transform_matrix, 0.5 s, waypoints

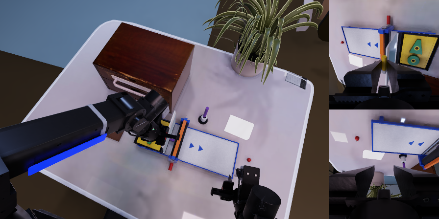R 308 -227 176, 64 8 -76, -12 99 -1, 37. L 354 39 208, 9 -36 -93, 2 93 -36, 10. Camera 225 -25 803, 36 14 -92, 32 -95 -2
right matrix: -0.754 -0.124 0.645 0.308 -0.098 0.992 0.076 -0.227 -0.649 -0.005 -0.760 0.176; gripper: 0.037
left matrix: -0.996 0.016 0.093 0.354 -0.018 0.934 -0.357 0.039 -0.092 -0.357 -0.930 0.208; gripper: 0.010

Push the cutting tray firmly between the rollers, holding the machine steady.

right matrix: -0.940 -0.200 0.275 0.363 -0.191 0.980 0.059 -0.198 -0.281 0.003 -0.960 0.073; gripper: 0.005
left matrix: -0.995 0.008 0.099 0.356 -0.010 0.984 -0.175 0.151 -0.099 -0.175 -0.980 0.158; gripper: 0.000
